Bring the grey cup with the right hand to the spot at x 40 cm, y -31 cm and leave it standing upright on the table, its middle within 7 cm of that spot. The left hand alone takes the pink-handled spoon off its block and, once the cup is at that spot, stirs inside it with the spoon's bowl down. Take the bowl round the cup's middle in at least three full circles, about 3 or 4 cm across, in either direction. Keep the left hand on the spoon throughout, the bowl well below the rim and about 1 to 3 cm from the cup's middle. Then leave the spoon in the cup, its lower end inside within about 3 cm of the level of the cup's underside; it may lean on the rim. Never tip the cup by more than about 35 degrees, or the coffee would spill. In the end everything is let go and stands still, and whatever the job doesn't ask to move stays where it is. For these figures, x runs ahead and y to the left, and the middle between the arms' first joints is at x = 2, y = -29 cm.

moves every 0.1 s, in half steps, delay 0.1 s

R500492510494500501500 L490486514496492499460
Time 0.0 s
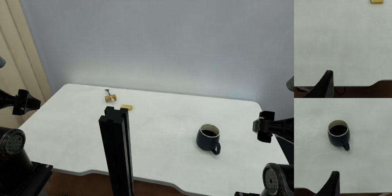C535 R575571321510566574598506481100 L425572346517567572598496481100

R498484523488500502500 L483470528491484498460
R499476537485498505500 L477454549487474498474
R497468547485498505500 L476444566489470498494
R498468551487498505500 L477444574491470498500
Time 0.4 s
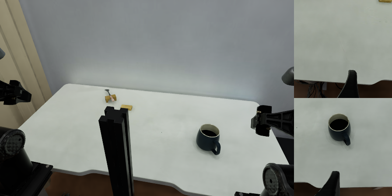C535 R575570323508573568598506481100 L422568350511572569599495490060

R500472555486500503500 L483448581493472497500
R499478559486500503500 L490454585494472501500
R502484544492500502500 L492468563498482500500
R502484544492500502500 L492470565498482500500
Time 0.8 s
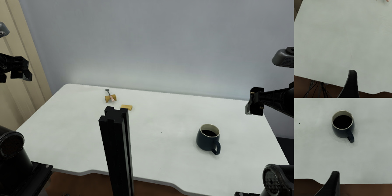C535 R574567331506579560598507481100 L419561361500576566600494506060

R502486532 L495478546498490498500
R498490541494498501500 L504478562497492496500
R498494551492498502500 L510480575498492498500
R497494560488498502500 L509478590498484500500
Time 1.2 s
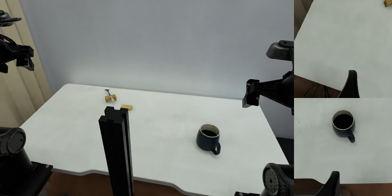C535 R574567336505583556598508481100 L418558369494577563599495515060

R501492547494500501500 L505482568500486502500
R501496547494500501500 L505486570502486502500
R500502551492498502500 L509492578502486502500
R497506560490498502500 L514494593500486502500
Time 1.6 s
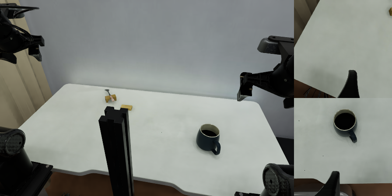C535 R574568342504587550598507480100 L418556380489579561597497523060

R497502545 L512494571502490502500
R497506545494500501500 L516500570503490504500
R495510550492500502500 L519508576503490504500
R495514558490500502500 L523506589505488503500
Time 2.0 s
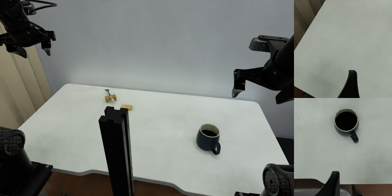C535 R573570349503590544598507480100 L420557391483579559596498529060

R497508545 L517504568502492502500
R496512544496500501500 L521510567502494502500
R497518545494500501500 L524516571504494501500
R496522554492500502500 L530522584505492503500
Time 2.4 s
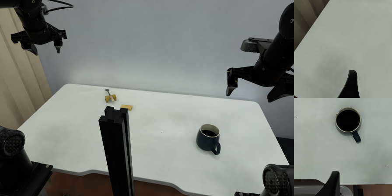C535 R573573355502593538598507479100 L423560402479580557594500535060

R496514542 L525516565504494501500
R496518542496500501500 L526520562504496501500
R494522544494500501500 L529526566504496501500
R493528550492500502500 L535534577505494503500
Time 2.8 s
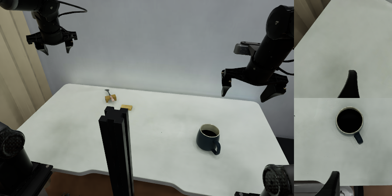C535 R572578360501595532598506479100 L426564413475579556592501539060

R495518538 L527526558
R495520538496500501500 L529530556
R495526540494500501500 L532536559504498501500
R494534544492500502500 L540544570
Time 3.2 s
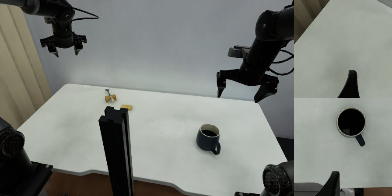C535 R572582365501596526597505478100 L430570422472578556591503541060

R495524536 L531532553
R492526534496500501500 L532536549504498501500
R493532536496500503500 L534542550
R491540540494500501500 L542554559
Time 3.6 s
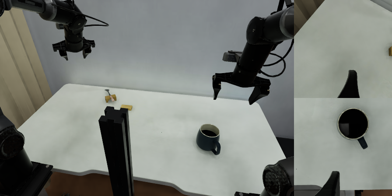C535 R571588370501598521597504478100 L434576430471578555590503543060

R494528532 L533540545
R493528530496500501500 L532542541504500499500
R494532532496500501500 L535548542
R493542536494500501500 L542560549504498501500
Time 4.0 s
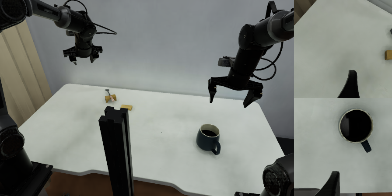C535 R571594373500599517597504478100 L438585436470578555590503544060

R493530528 L533546536
R493532526496500501500 L533548534
R491538528494500501500 L535554536
R492546530494500501500 L540566541
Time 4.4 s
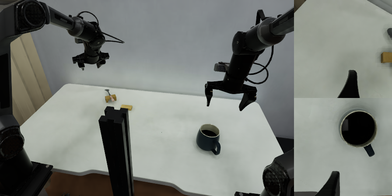C535 R570600376500599512597503478100 L443594442468577555589504545060

R492534524 L532552528
R492534522496502501500 L531554525504502497500
R492538524496502501500 L535558526
R491548526494502501500 L541570531
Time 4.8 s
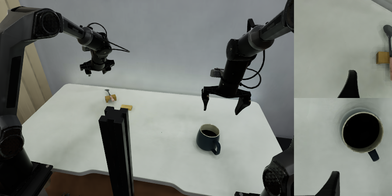C535 R569606379500600508597502477100 L447604446468577555589504545060

R494534522 L533552522
R494536520496500501500 L532556518
R492540520496500501500 L532562518
R492546520494500501500 L536570519
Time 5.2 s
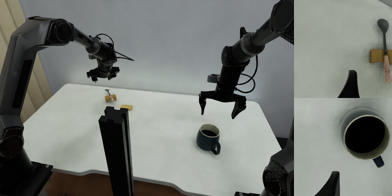C535 R569612380500600504597501477100 L451613449469577556589503545060

R493536516 L529556513
R492530514498500500500 L526548509502502498500
R494528513498500500500 L524540510
R494526513 L522538508
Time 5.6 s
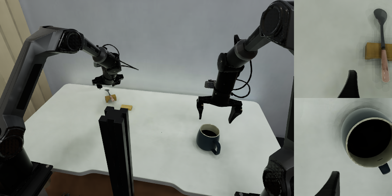C535 R568619382500600500597500477100 L455624451470577556589502545060

R494522511 L520534506
R494518511500502502500 L519528504
R494514511 L517522505
R496514511500500500500 L515520505502502498500
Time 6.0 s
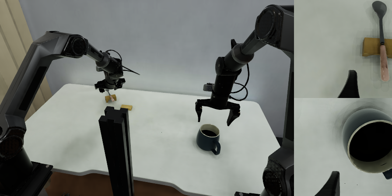C535 R568623382499600498597500476100 L457629451470577556589502545060

R496514511 L515518505
R496512511500500500500 L515518505
R496512509 L513520504
R498508509 L513514504
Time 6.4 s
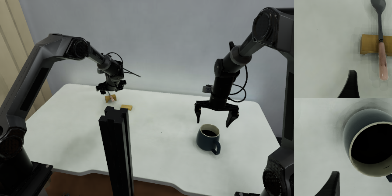C535 R567625382499600497597500476100 L458632451471578556589501545060

R498506509 L511508504
R498504509 L511502504
R498502509 L509502502
R498502509 L509502502
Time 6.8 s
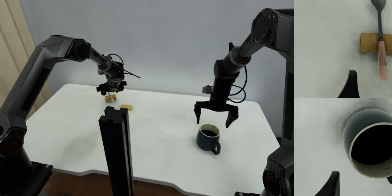C535 R567626382499600497597500476100 L458633452471577556589501545060

R498502509 L506502501
R497502507 L504502501
R499500504
hold
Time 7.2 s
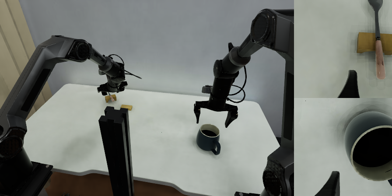C535 R567626383499600498597500476100 L459633452471577557590501544060

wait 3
R502528502 L499518516500502500494
R503558506 L498538533500504500494
R503576506 L496552544498504500489
R503578504 L490556545498504500489
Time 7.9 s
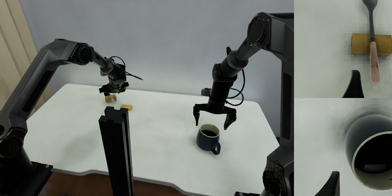C535 R567631384499600498597500476100 L461637455473577558590500543053

R500570502 L487556529498500500489
R500566502 L490556512498498500489
R500556500 L492548502498498500490
R500550500 L494540499498498500494
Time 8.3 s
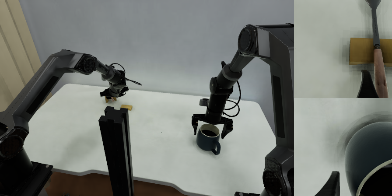C535 R568643384499600497597500476100 L459646459473577557591501542036

R500540502 L496522501
R500536502 L496508503
R498522502 L494500503502500500494
R498510502 L495498505502500500494
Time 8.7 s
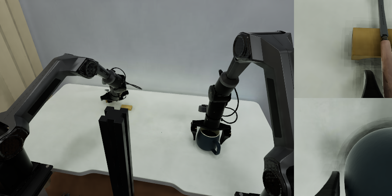C535 R568650383499600497597500476100 L459651459472578557591501542031

L494498503500500500489
L494500499500498500489
L496500499500500500489
L496500499500500500493
